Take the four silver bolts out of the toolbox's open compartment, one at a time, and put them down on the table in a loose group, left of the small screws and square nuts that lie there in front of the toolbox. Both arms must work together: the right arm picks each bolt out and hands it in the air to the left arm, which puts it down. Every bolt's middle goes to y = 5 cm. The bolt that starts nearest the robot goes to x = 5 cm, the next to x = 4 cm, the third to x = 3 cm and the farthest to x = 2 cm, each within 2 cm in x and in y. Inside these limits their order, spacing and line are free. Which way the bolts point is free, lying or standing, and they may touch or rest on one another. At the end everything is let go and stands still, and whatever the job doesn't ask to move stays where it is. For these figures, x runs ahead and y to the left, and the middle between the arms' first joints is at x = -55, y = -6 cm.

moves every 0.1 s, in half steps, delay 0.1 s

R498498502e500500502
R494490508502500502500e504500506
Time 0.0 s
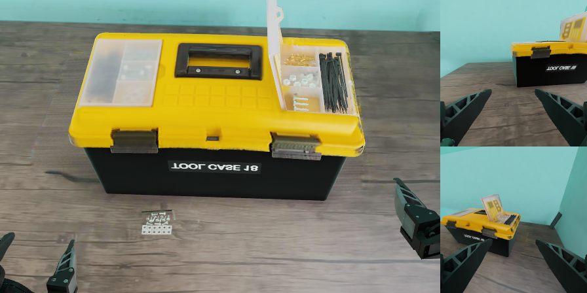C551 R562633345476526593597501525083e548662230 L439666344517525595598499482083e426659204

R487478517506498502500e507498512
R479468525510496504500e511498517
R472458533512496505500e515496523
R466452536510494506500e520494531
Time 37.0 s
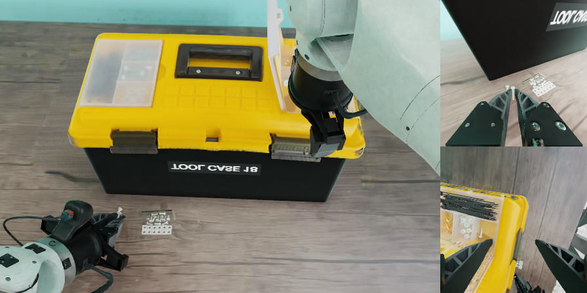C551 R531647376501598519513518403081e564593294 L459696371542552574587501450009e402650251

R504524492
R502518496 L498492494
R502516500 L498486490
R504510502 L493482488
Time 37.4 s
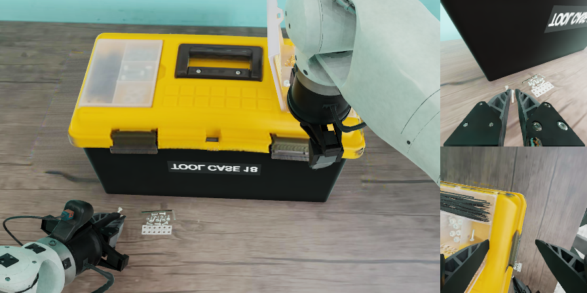C551 R531651375501598518513518402081e565595293 L459695371542552574587501450008e402650251

R504504502 L493484488
L494486490
R502500502e500512500 L496488490
Re500512500 L496492492
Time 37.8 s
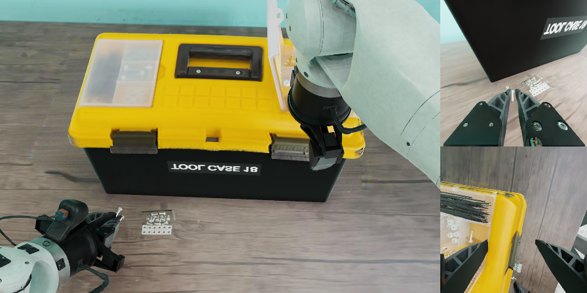C551 R531652375501598518513518402081e565595293 L458692369542552574587501450008e400649249

R496502498 L496492494
L496492492
L496490492
L496494494
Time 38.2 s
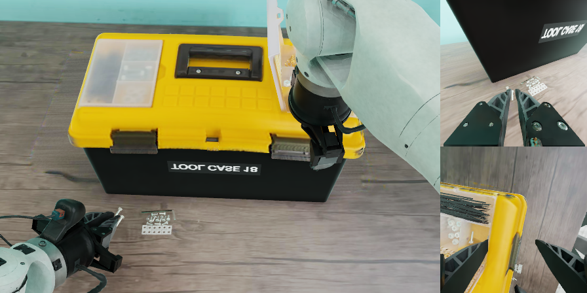C551 R531652376501598519513518402081e565597293 L458690368542552574587501450008e399649248

L496498496
hold
hold
hold
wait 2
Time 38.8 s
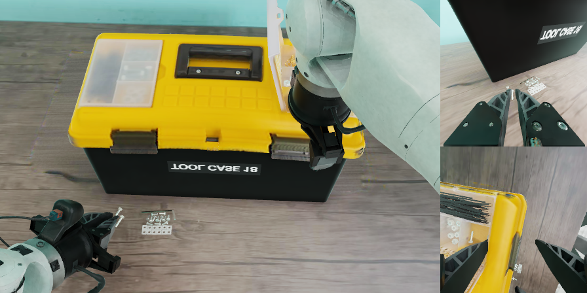C551 R531652375501598518513518402081e565597293 L457689367542552574587501450008e398649248

R500502504
R500506508502500500500
R501504514504500500500
R501502516504500500500
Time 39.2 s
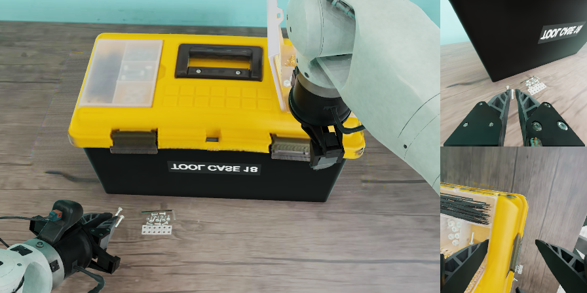C551 R532653376501598519512519403081e565597293 L457689367542552574587501450008e398649247

R501502516504500500500
R501500514
R500500510502500500500
R498500506
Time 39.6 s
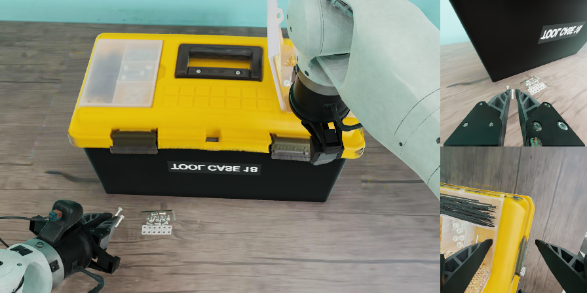C551 R532653379502598521512521403081e563597294 L457689367542552574587501450008e398649247

R498488504
R498478502
R506468494506484496500
R513464487510468490500
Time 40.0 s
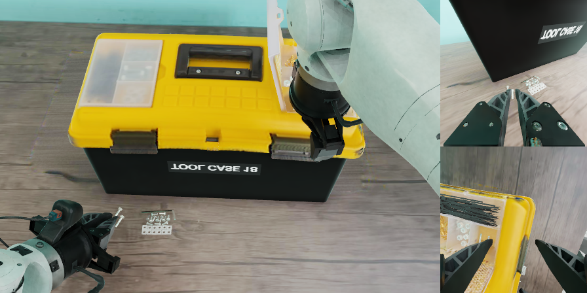C551 R532651379502598522515521403081e564596294 L457689367542552574587501450008e398649247

R517468485511464485500
R511472487511464485500
R510478492509464486460
R508480494509464486460
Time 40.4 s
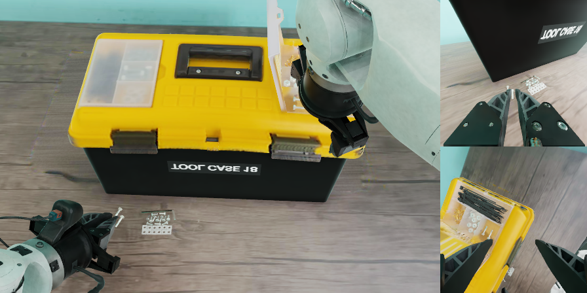C551 R535645376504595529541525412075e571595290 L457689367542552574587501450008e398649247

R506484498511466487460
R504486500511466487479
R502492502509464486491
R498494504509464486500e516480489
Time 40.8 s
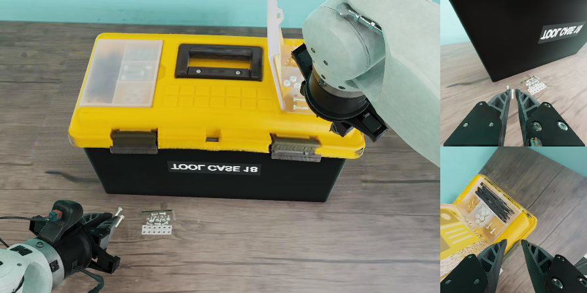C551 R536642376505593538565526428029e576593287 L457689367542552574587501450008e398649247

R496498508509464486500e514480491
R498498510509464486500
R497502512509466488500
R495504514509466488500
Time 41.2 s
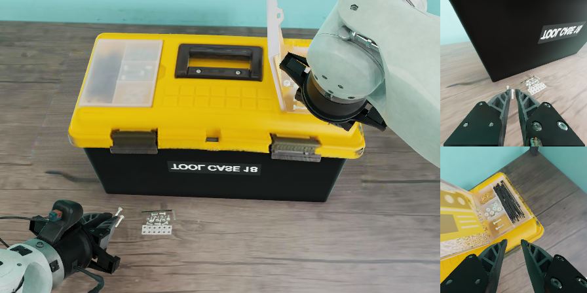C551 R535642377503590544582523447028e578591286 L457689367542552574587501450008e398649247

R491506518509464486500
R491508520509464486500
R491510522507468488500
R493510522508472490500
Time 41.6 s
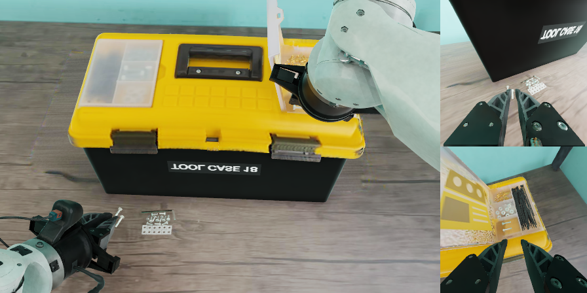C551 R533643381499586551595517473028e579591285 L457689367542552574587501450008e398649247

R493508518506480492500
R495510512502486494500
R494508510502486494500
R496508510504488496500
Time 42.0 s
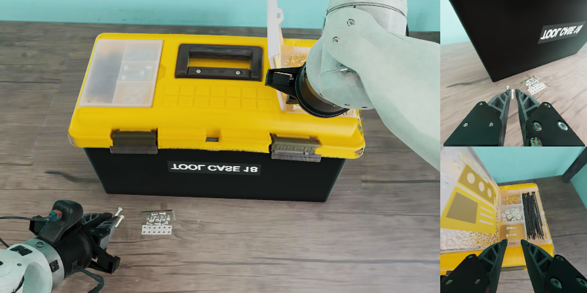C551 R532644386496584555599511490028e578592286 L457689367542552574587501450008e398649247

R494508510502488496500
R494510510502488496500
R494506510502490496500
R498506504500494498500
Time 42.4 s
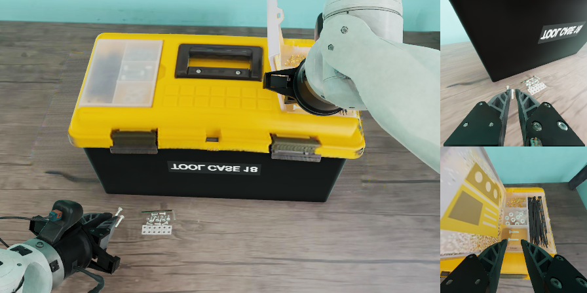C551 R531645388494582556600508498028e578592286 L457689367542552574587501450008e398649247

R498504502
hold
hold
hold
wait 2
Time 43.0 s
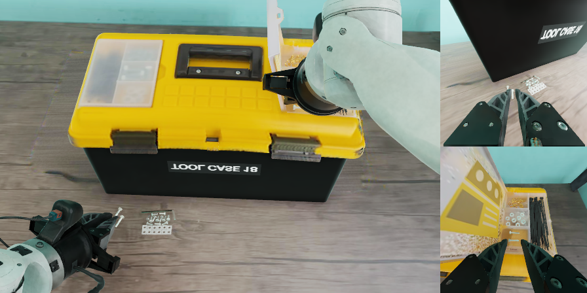C551 R531645388493582556600507501028e577592287 L457689367542552574587501450008e398649247

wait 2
R498510504
R498518508
R498518506
R500514506
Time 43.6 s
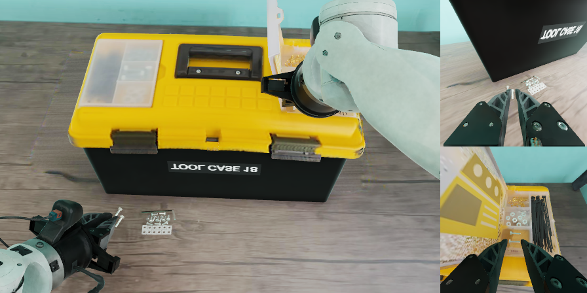C551 R531648389493583556600507501028e576593287 L457689367542552574587501450008e398649247

R500512506
R500514504
R500512504
R500512504
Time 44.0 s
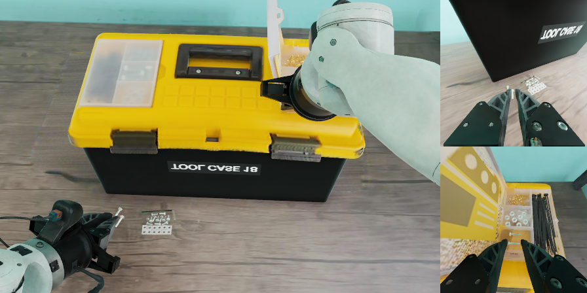C551 R531650390493583556600507501028e575594288 L457689367542552574587501450008e398649247

R500508504
R500506500
R502502496e500488500
R502502496500500498485e500488500
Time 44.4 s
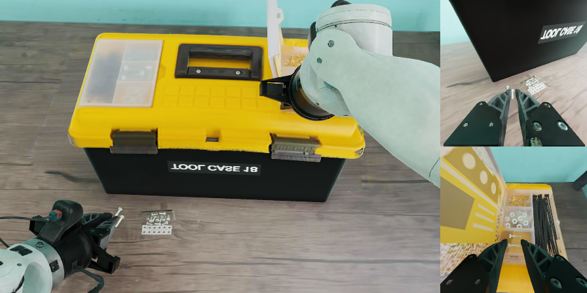C551 R530650391493582557600507501028e575594288 L457689367542552574587501450008e398649247

R502504496500500498485
R500504498498500500492
R502502498498500500492
R502502498500500500492
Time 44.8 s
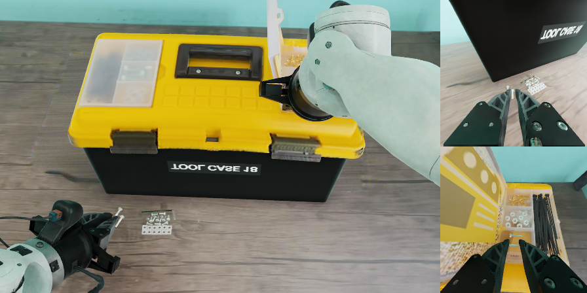C551 R530651391494582557600507501021e575593288 L457689367542552574587501450008e398649247

R502502498
R502504498
R502504498
hold
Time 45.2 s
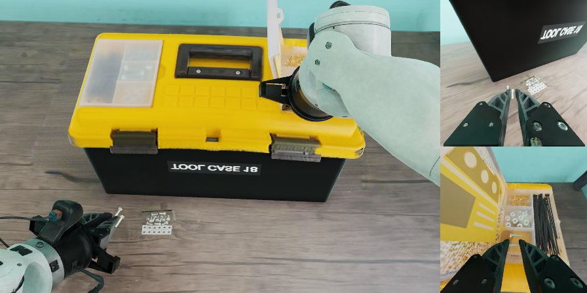C551 R530651391494582557600507501021e575592288 L457689367542552574587500450008e398649247

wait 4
R502486490492504508490 L504490494498500494512
R501468482487508515490 L505482486497500488512
R501456474485512523490 L507470476497500482507
R494452468483514527490 L510464465495500476500
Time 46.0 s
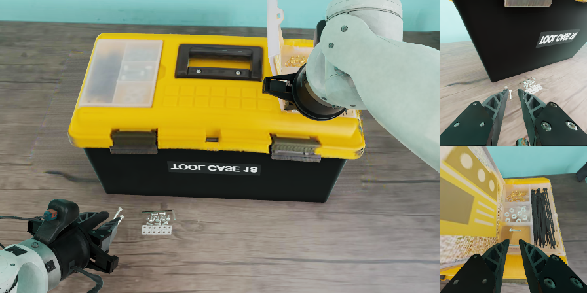C551 R530648387489586551599515496021e576592287 L458686365545550574587494451019e397649245

R490460462483514529490 L512458463495498474500
R484470459483512529490 L512458463495498474500
R486474461483514529490 L512456463495500472500
R480474463481514529490 L510456465495500472500
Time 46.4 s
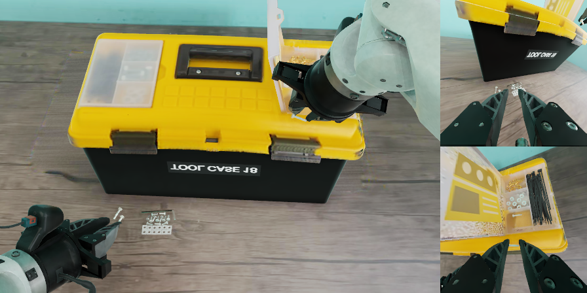C551 R529643379477588541594531485021e580590285 L460679358552545572585478452019e396649239

R468480463481514529490 L515458469495500474500
R460486464483514529490 L519458473495500474500
R446500467483512527490 L521460479495498474500
R439506471485510525490e494542502 L521464483497498476500
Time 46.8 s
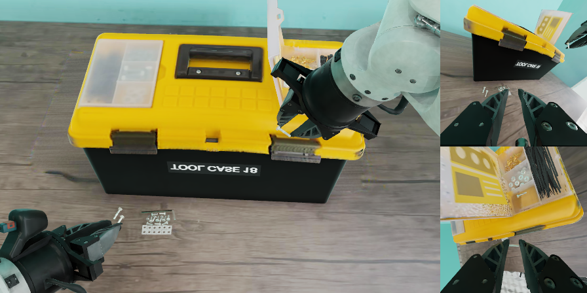C551 R521641370460587530581549467021e583592282 L463669351561536571578457454019e396650233

R447506479489508519490e490548504 L517472489497500482500
R441506479487508521490 L518472493497500484500
R433508477485510523490 L522466493497500480500
R441508479489508519490 L520472493497500482500e528516493
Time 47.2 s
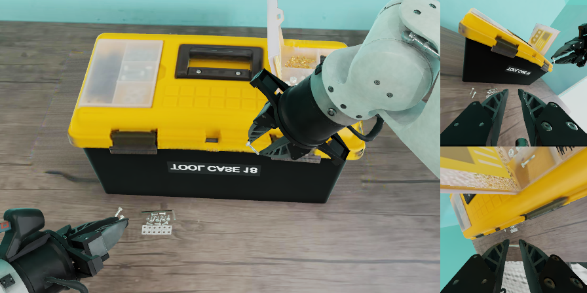C551 R510644365450583525570556456021e582600282 L467663349565528570571446456019e399653230

R441508479489506521490 L522472497495498482500e530518497
R435506477487508523490 L526466499495498480500
R441508479487508521490 L522470499497500484500
R449504480489508519490e478550497 L520472501499500484500
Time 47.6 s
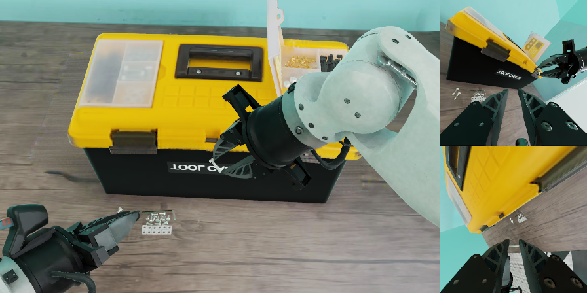C551 R498647360440577521559560446021e579610283 L472657348568522570564435458019e404656230

R453502484489508517490 L520474503497498484500
R457502484491504514490 L516476501497498488500
R465500490495504512490 L512480501500500490500
R474498493496504510490e478542495 L510484502500500492500
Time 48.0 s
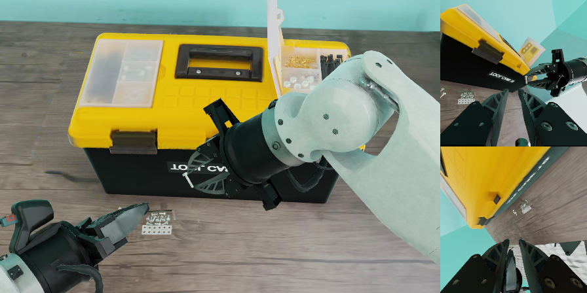C551 R490649357433572518550561439021e576618282 L475653348570517570557428460019e408657230

R478496493496504508490e474544495 L508488502500500494500
R480494495496504508490 L506488502500500494500
R484494499498502506490 L506488502
R486494499498502506490e476528497 L506490502500500496500
